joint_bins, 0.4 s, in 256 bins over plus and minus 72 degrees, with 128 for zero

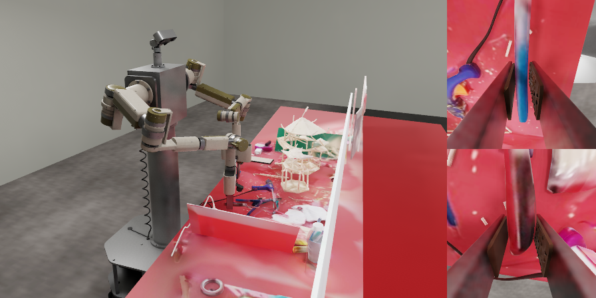R joints -16 55 -88 77 80 39, 450 -245 57, 0 1 -100, 27 -96 -1, 26. L joints 19 87 -89 -71 88 4, 389 24 74, 0 0 -100, -100 1 0, 14. Camera 938 -1679 866, -32 88 -34, 94 34 0

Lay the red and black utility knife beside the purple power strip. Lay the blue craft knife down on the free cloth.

128 128 128 128 128 128 0 136 154 151 136 129 174 0
